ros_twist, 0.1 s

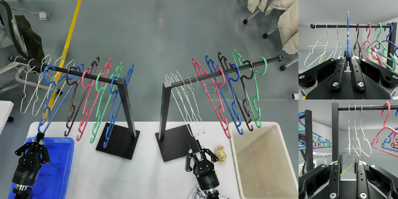R 408 -184 410, 90 33 28, 35 -94 1, 25. L 408 385 479, 93 -25 26, -26 -97 0, 6. Camera 159 -25 1223, 48 2 -88, 2 -100 -1

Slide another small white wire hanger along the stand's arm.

right_twist: {linear: {x: 0.000, y: 0.000, z: 0.000}, angular: {x: 0.00, y: 0.00, z: 0.00}}
right_gripper: {position: 0.024}
left_twist: {linear: {x: 0.087, y: -0.013, z: -0.054}, angular: {x: 0.00, y: -0.10, z: 0.00}}
left_gripper: {position: 0.000}
